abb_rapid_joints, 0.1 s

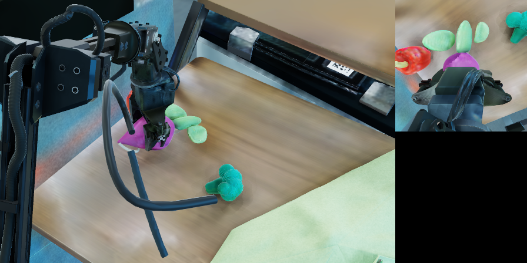R joints 22 26 1 -1 61 50, 356 138 59, 1 0 -100, -49 -87 0, 40. Camera -109 -289 646, 59 43 -68, 59 -81 0
MoveAbsJ [22.0,25.8,0.8,-0.7,60.9,50.4], vmax, fine, tool0;
g_MoveTo 40.3;

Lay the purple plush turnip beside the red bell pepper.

MoveAbsJ [19.9,28.7,-1.7,0.0,60.4,39.9], vmax, fine, tool0;
g_MoveTo 0.0;
